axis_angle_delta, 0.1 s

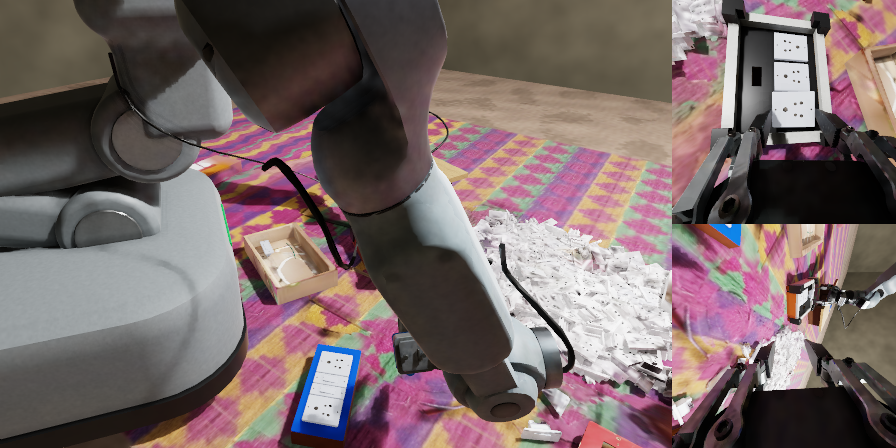R 344 -326 170, 37 78 -51, 4 54 84, 43. L 426 102 67, -19 -53 -83, -98 10 16, 58. Camera -5 -793 663, 28 81 -51, 95 -32 0

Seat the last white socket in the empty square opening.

right position: 0.0 0.0 0.0; gripper: 4.4
left position: -0.1 -0.1 -0.2; rotation: 0.62 -0.78 -0.02 1.8; gripper: 1.6
